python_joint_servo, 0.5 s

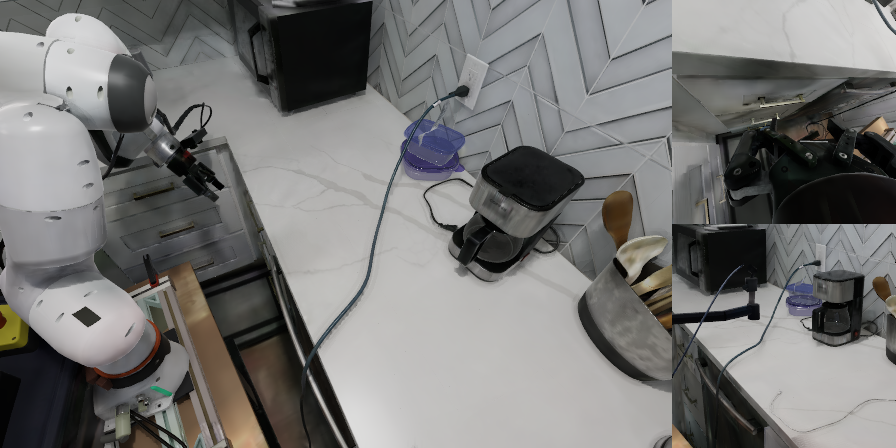R joints 27 24 43 -122 -55 102 -60, 307 375 -46, 45 -53 -72, -39 -84 38, 84. Camera 229 -419 651, 35 55 -76, 84 -54 0
arm.servo_j([0.476, 0.420, 0.755, -2.131, -0.963, 1.778, -1.052])
arm.gripper.move(0.084)

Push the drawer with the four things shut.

finish()
